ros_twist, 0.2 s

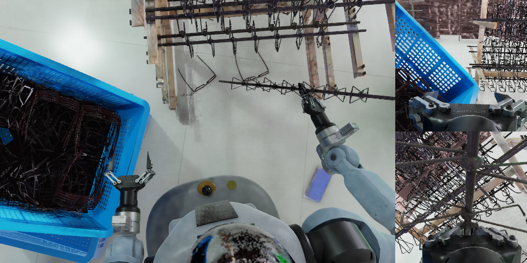R 422 -406 460, 96 12 -27, -8 -78 -62, 9. L 302 205 558, 95 -16 -27, -17 -99 0, 104. Camera 171 21 1525, 15 -3 -99, -21 -98 0

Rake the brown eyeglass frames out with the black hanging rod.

right_twist: {linear: {x: 0.054, y: 0.009, z: -0.027}, angular: {x: -0.74, y: 0.01, z: -0.15}}
right_gripper: {position: 0.000}
left_twist: {linear: {x: 0.000, y: 0.000, z: 0.000}, angular: {x: 0.00, y: 0.00, z: 0.00}}
left_gripper: {position: 0.104}
